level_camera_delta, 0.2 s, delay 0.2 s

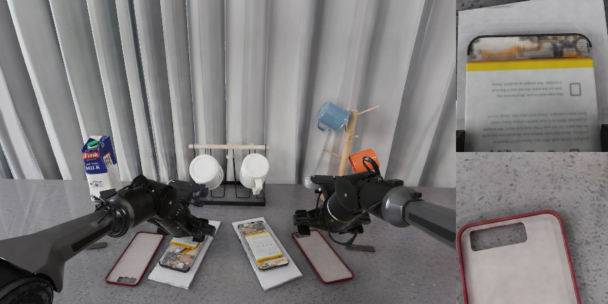R 222 410 509, 0 83 56, 100 -1 2, 88. L -98 437 526, 16 83 54, 96 0 -29, 64. Camera 476, 0 39 92, 100 0 0

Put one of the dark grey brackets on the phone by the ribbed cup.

R557505495501512501501 L500500500500500500496
